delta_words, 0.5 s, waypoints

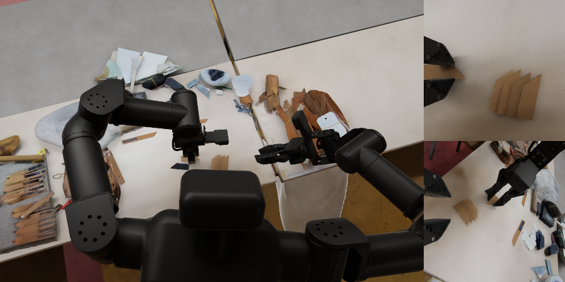R 186 1169 375, -77 64 8, 48 49 73, 33. L -53 1281 400, 0 100 0, 12 0 -99, 21. Camera 1295, 2 94 34, 100 -2 0

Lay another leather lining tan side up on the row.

R right 22 up 34 near 3 tipaway 24 ccw 11 tipleft 22 open 1 L right 27 up 34 near 3 ccw 14 tipleft 1 close 10
